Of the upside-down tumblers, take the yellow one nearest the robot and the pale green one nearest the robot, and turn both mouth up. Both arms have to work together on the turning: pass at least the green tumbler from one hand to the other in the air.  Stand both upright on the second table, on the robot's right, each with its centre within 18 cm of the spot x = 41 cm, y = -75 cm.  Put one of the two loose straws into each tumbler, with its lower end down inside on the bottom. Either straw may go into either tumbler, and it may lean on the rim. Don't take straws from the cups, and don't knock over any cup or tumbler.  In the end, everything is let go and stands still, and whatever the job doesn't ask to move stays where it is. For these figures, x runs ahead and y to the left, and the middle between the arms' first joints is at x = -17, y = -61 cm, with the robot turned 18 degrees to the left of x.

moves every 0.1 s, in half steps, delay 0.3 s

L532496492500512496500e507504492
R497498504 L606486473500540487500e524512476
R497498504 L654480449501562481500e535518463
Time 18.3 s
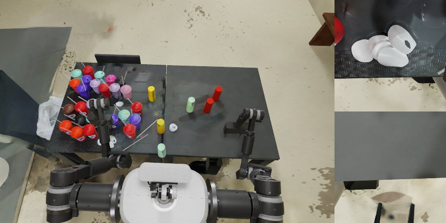C561 R610820386501600497600499497080e617799321 L394816399499600500600501494080e419795334

L626484451503550485500e530516466
L553494476501520493500e514506484
L512498496
L504496503
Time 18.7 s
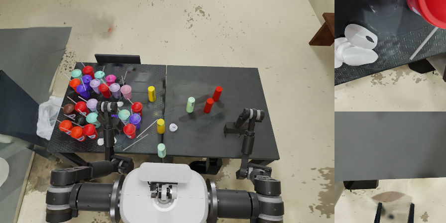C561 R610820386501600496600499497080e617799321 L416813392508600498593492465080e423797330

L504496503
L503496501
L503496501
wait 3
L509496504502504499500e501500502
L533492507503512501500e504498503
L565486511504524500500e508496507
L594482511506536499500e510492510
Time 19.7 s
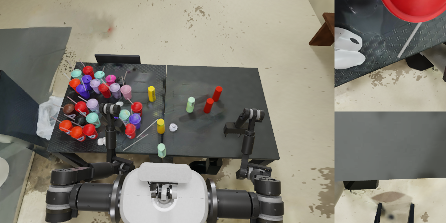C561 R610820386501600497600499497080e617799321 L420813390510599498591490459080e424797328

L617480503507542501500e513490511
L636480491505548502500e518488513
L645480475505554502500e521486514
L644482459506556503500e523486513
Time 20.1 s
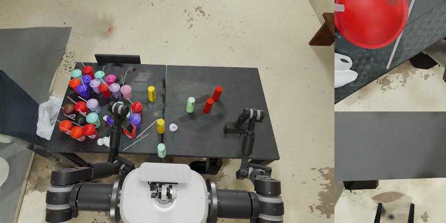C561 R610820386501600497600499497080e617799321 L439809392510600500578492438080e427796330

L638488444506554506500e523486513
L627492432504552507500e524484512
L608498426503550510500e523486508
L588502428503544510500e522486507
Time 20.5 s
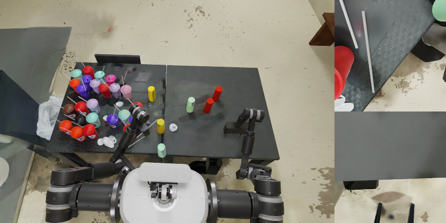C561 R610820386501600497600499497080e617799321 L467806385508600499551495414080e430794332

L567504435502534508500e518490504
L545506449501524506500e513492502
L525504471500516504500e507496501
L510500490501506502500e503498501
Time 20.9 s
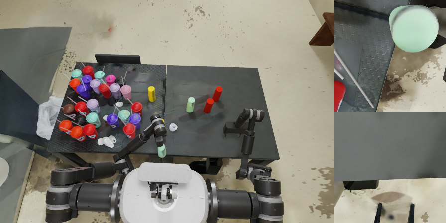C561 R610820386501600497600499497080e617799321 L488806370502600499519499402080e435791334

L502500499
hold
hold
hold
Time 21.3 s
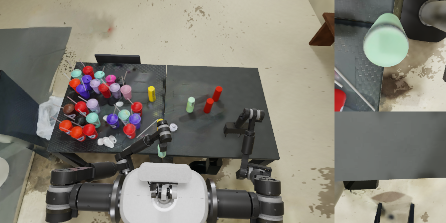C561 R610820386501600497600499497080e617799321 L493807365499600500509500400080e436791333

L501542502499492498500e488520482
L494624506499478498500e465554444
L483644498499478503500e460560433
L484578491497490504500e478530464
L494520492
hold
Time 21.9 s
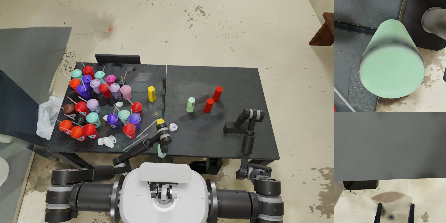C561 R610820386501600497600499497080e617799321 L493822366501600501519500402080e433796329

hold
hold
L502498499500500500460
L500498500500500500460
L500500500500500500460
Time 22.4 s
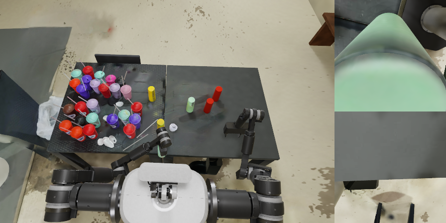C561 R610820386501600497600499497080e617799321 L492828365500600500521500402080e430799325

L500500500500500500460e494498510
L500500500500500500460e494496510
L499500503501500502460
hold
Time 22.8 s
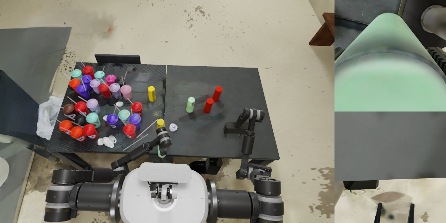C561 R610820386501600497600499497080e617799321 L492828365500600499521499402052e430799325

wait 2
L511474526501504486490e492492515
L534402584508514455490e478474552
L541336623517520434490e469458578
L526348604519514447490e475462563
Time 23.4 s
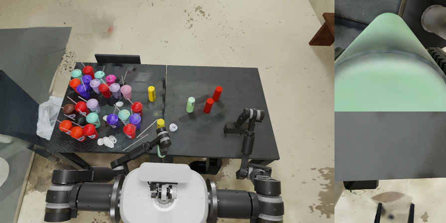C561 R610820386501600497600499497080e617799321 L493827366502600500521499402052e429798327

L505428547511504478490e489480531
L498484513
L500500500
hold
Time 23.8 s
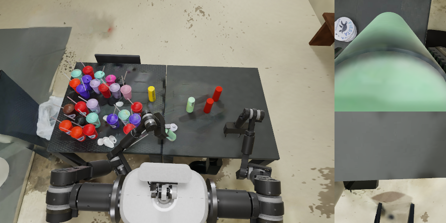C561 R610820386501600497600499497080e617799321 L500801385538592507509503401052e425792338

hold
L505496502498502496490e503498501
L523486506493506483490e504500498
L543472513491512466490e506502494
L553452524492514450490e509502491
L557428535491512437490e511502487
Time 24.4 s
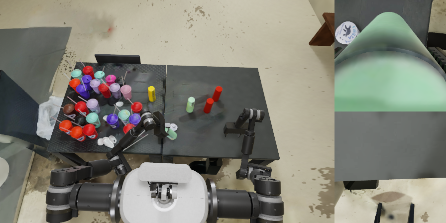C561 R610820386501600497600499497080e617799321 L501800385542591505508502400052e424792338

L550404551493508427490e515502485
L532388564497500422490e517502484
L508380579501490425490e517502482
L484384585504484430490e517502484
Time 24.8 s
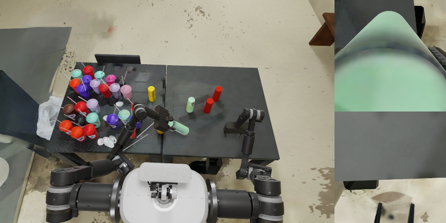C561 R610820386501600497600499497080e617799321 L513787391575566494496496400052e426792336

L466398581504480439490e514502484
L461426566502482453490e513502486
L472460540501488472490e507500492
L488488516500494491490e503500496
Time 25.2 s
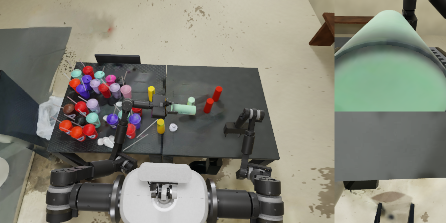C561 R610820386501600497600499497080e617799321 L514761408599516502502500400052e429793333

hold
hold
hold
hold
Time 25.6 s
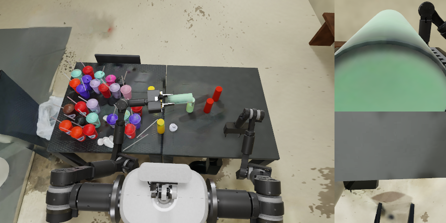C561 R610820386501600497600499497080e616799322 L510753415600499509509500400052e431793332

R492496506499500507500e495498507
R465486528499502523500e476490527
R429466554499504546500e450476551
R395438574502504567500e429462572
R367406587502502585500e414446585
R349370592504496597500e403430590
R344338586509492602500e398418586
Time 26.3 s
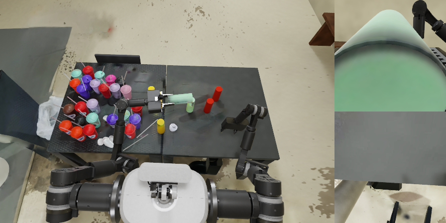C561 R597813396469595497595530495080e607793331 L510753415600498509509500400052e431793332

R354316571511490601500e402412575
R376312553511486596500e410412561
R404326533511484585500e425418547
R432362518510488565500e442436531
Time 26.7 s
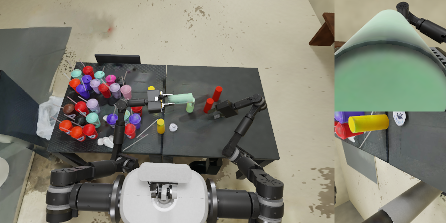C561 R565781414413549497549587502080e589779347 L510753415600498509509500400052e431793332

R462418509506492537500e464460517
R484468504502496512500e486484508
R496492500
hold
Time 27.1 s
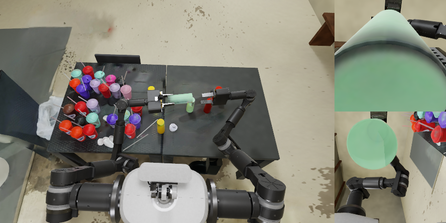C561 R551755418401506491505599510080e577767355 L510753415600498509509500400052e431793332

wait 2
R454504499e469504489
R372508494e412506467
R356504486e401504460
R423498487e448500478
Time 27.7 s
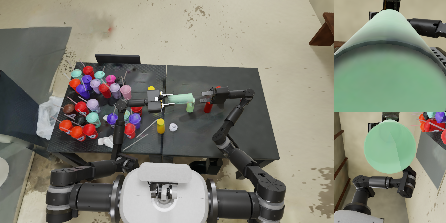C561 R548752419400503491502599511080e574765355 L510753415600498509509500400052e431793332

R480498492
hold
hold
hold
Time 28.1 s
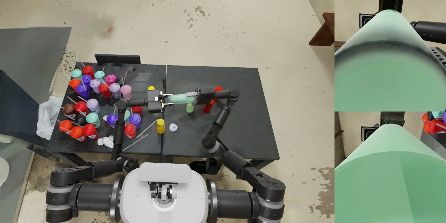C561 R528753417401502490501599511080e561766350 L510753415600498509509500400052e431793332

R501500502500500500460
R500500500498500501460
R500500500500500500460
R500500500500500500460e510510497
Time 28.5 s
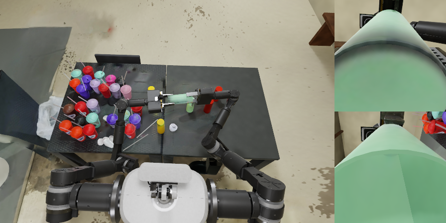C561 R528753417401503490501599511063e561766350 L510753415600498509509500400052e431793332

R500500500500500500460e510510497
R500504500500500500460
hold
hold
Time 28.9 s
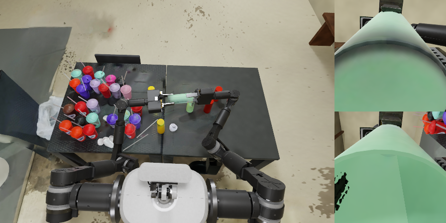C561 R528753417401502490501599511056e562767350 L510753415600498509509500400052e431793332

hold
L500500500500500500528
L500498500500500500528
L500500500500500500521e469506510
Le469506510
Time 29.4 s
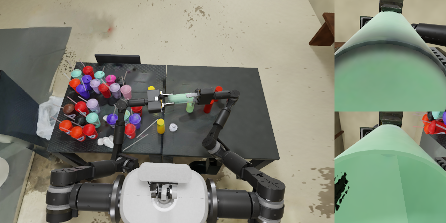C561 R528753417400502490501599511056e562767350 L510753415600498509509500400055e431793332

L497506499
hold
hold
hold
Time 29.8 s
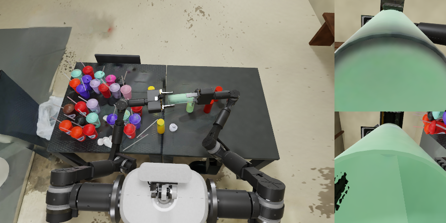C561 R528753417400502490501599511056e562767349 L509753415600498510510500400080e427794332

R501510497499500494490e502504499
R501538493499500480490e508516494
R504576482500500462490e517532484
R513612473500498445490e526546477
R526636464501498434490e535556468
R541650453502498424490e539564459
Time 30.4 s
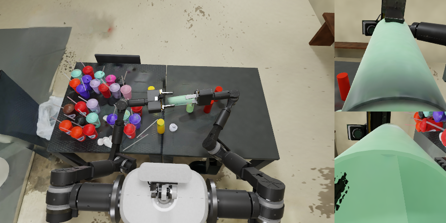C561 R528759416401513490512599510056e563770348 L509753415600498510510500400080e427794332

R556656443504498418490e544568451
R571648437506496418490e550568444
R580634433507494419490e553564442
R579614431510492425490e552560440
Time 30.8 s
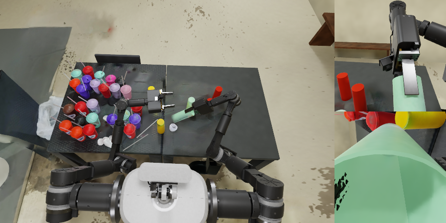C561 R534788408421561489560579512056e570781341 L509753415600498510510500400080e427794332

R575590433513490434490e549554440
R566568437511490444490e545546444
R553550447510492456490e540536452
R537532460508492468490e530526463
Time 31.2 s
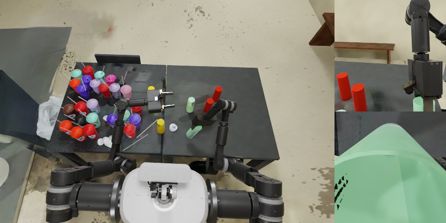C561 R551814394469595493593532519056e580794329 L509753415600498510510500400080e427794332

R523518474504494482490e517514477
R507506492502498495490e507506492
hold
hold
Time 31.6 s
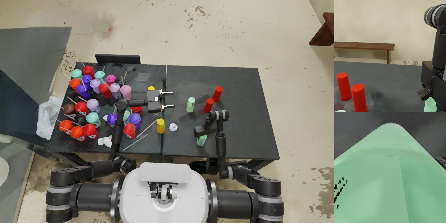C561 R561824384499600499597501526057e588800320 L509753415600498510510500400080e427794332

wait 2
R500506500e502502495
R500518500e502506490
R500522500e502506487
R501512497e501504493
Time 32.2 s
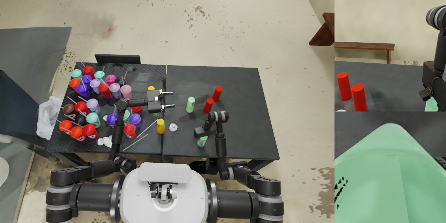C561 R562824384500600499597500526057e588801319 L509753415600498510510500400080e427794332

hold
hold
hold
hold
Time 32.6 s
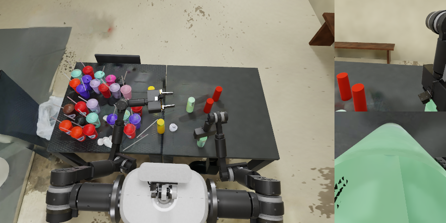C561 R562827384500600499597501526057e588802318 L509753415600498510510500400080e427794332

R500500500500500500524
R500500500500500500524
R500500500500500500518
hold
hold
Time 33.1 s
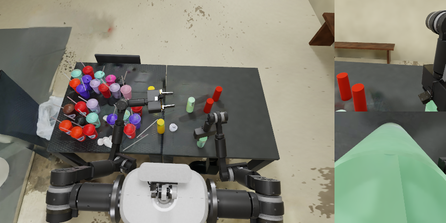C561 R562827384500600499597501526071e588802318 L509753415600498510510500400080e427794332

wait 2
R497498504499500503500e498498505
R492490515495504512500e493490517
R483478532491508525500e488480533
R475462547487510539500e483470550
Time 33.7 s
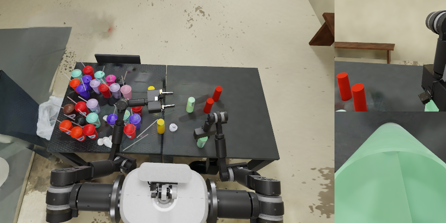C561 R562827384499600499597501526080e588801319 L509753415600498510510500400080e427794332

R468440558483510550500e481458562
R461416566485512560500e479450570
R457390573488512570500e477442571
R460366574492508579500e477436571
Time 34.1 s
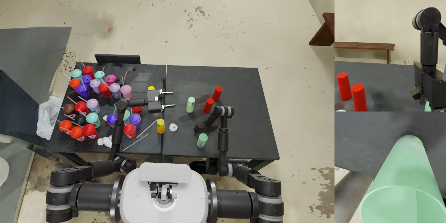C561 R556820392471595489594530518080e586795328 L509753415600498510510500400079e427794332

R468344572497506583500e478432569
R481334567500506581500e482432564
R495332559504504580500e484434556
R507344546506502574500e487438548
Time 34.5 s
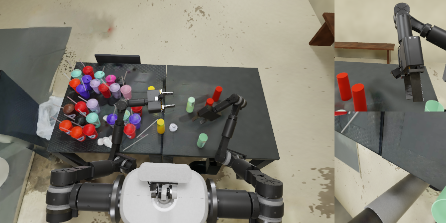C561 R549797405428568486568573510080e582785340 L509753415600498510510500400079e427794332

R516368534508502562500e488448536
R517402523506502545500e491462525
R511440512505502527500e494478514
R505476504503500510500e497490506
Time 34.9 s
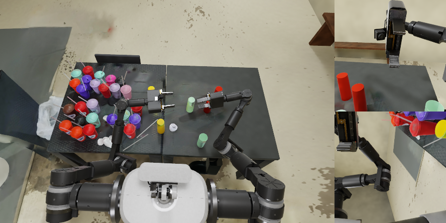C561 R548763416402519490517598512080e579773351 L509753415600498510510500400079e427794332

R501496502
hold
hold
hold
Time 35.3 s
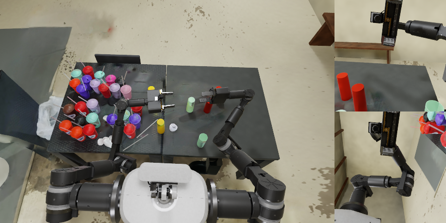C561 R550752418400502491501599515080e578768354 L509753415600498510510500400079e427794333

L516514492500506509500e498494510
L554554469504520534500e501478531
L580608446511534562500e502460555
L568652436518542588500e502442572
L520676448523542608500e505428581
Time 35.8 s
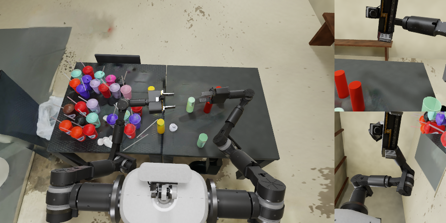C561 R550752419400502490501599515080e578768354 L513757413600505505505501400079e427792335

L451668481528536616500e507418580
L394632518532528619500e507414573
L364580547532516607500e508420562
L376530557528508582500e506436545
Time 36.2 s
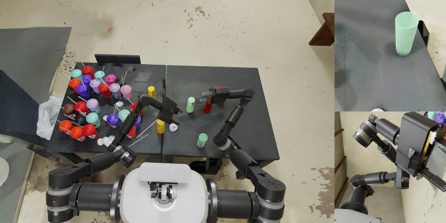C561 R550752419400502490501599515080e578768354 L520792401569570484472505404079e428780349

L421504540519502549500e502460526
L470496516508500519500e501484511
L495498503
hold
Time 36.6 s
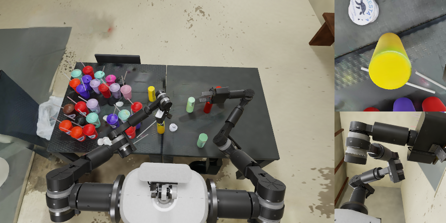C561 R550752419400502490501599515080e578768354 L495807409505600497460499408079e430766360

hold
hold
L495544503500498500500e491520491
L482626505500492500500e477554474
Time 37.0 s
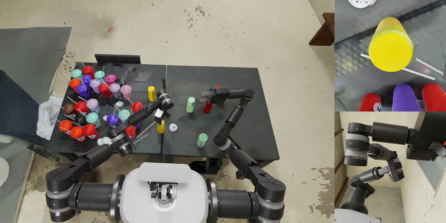C561 R550752419400502490501599515080e578768354 L492807411500600499460499408079e429765360

L474644498498490501500e472562469
L482576492e484534483
L494518497
hold
hold
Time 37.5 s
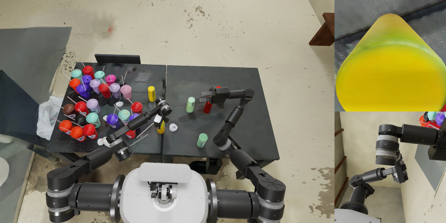C561 R550752419400502490501599515080e578768354 L489827411500600499464499407079e426772357

hold
L500500500500500500460
L500500500500500500460
L500498500500500500460
L500500500500500500460e490496507
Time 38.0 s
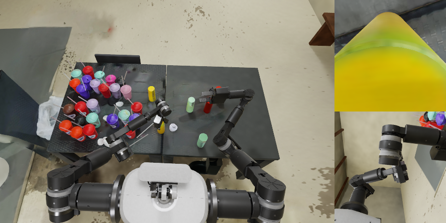C561 R550752419400502490501599515080e578768354 L489828411500600499464499407071e426773357

L500500500500500500460e490496507
L496500502503500501460
hold
hold
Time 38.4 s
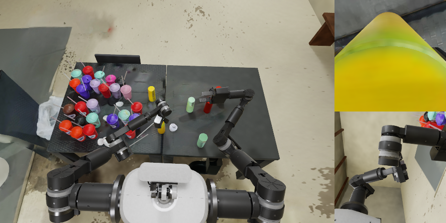C561 R550752419400502490501599515080e578768354 L490828411500600499464499407052e425772357

hold
hold
L501492493492498486490e481508499
L498464488477490453490e442530493
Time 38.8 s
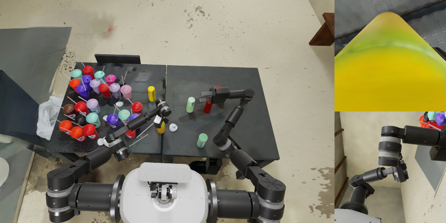C561 R550752419400502490501599515080e578768354 L489828411500600500464500407052e423773357

L482430496475484432490e415546484
L471430509485486447490e425538483
L477470508495494478490e467516493
L493496504
hold
